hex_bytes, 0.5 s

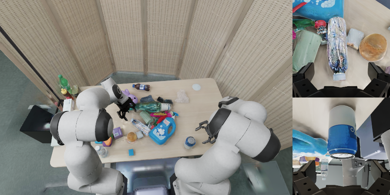R 342 1008 355, -79 54 -29, 34 -1 -94, 85. L -128 1020 520, 44 83 -35, -65 2 -76, 85. Camera 1151, -1 83 55, 100 2 0

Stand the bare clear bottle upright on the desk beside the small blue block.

8008008008008008000008087D68177F0804803010
